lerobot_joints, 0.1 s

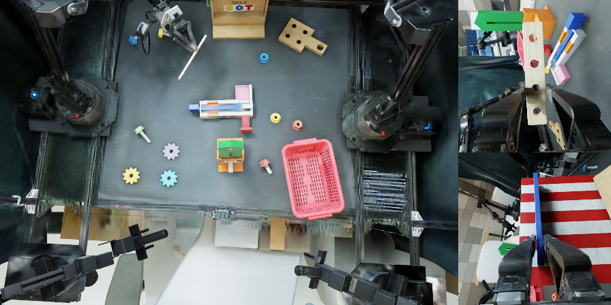R joints -61 18 -12 -107 -90 143, 273 -74 324, -50 81 -31, 58 5 -81, 8. L joints 55 19 21 -66 91 -141, 150 110 162, -76 -59 -29, 20 22 -95, 29. Camera -311 -21 1048, 18 1 -98, 6 -100 0
{"right_j1.pos": -61.1, "right_j2.pos": 17.7, "right_j3.pos": -12.3, "right_j4.pos": -107.4, "right_j5.pos": -90.5, "right_j6.pos": 142.6, "right_grip.pos": 13, "left_j1.pos": 55.1, "left_j2.pos": 19.3, "left_j3.pos": 20.6, "left_j4.pos": -66.3, "left_j5.pos": 90.6, "left_j6.pos": -141.0, "left_grip.pos": 49}

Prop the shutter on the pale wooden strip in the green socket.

{"right_j1.pos": -61.1, "right_j2.pos": 17.7, "right_j3.pos": -12.3, "right_j4.pos": -107.4, "right_j5.pos": -90.5, "right_j6.pos": 142.6, "right_grip.pos": 0, "left_j1.pos": 58.9, "left_j2.pos": 22.4, "left_j3.pos": 23.3, "left_j4.pos": -79.9, "left_j5.pos": 93.0, "left_j6.pos": -148.0, "left_grip.pos": 28}
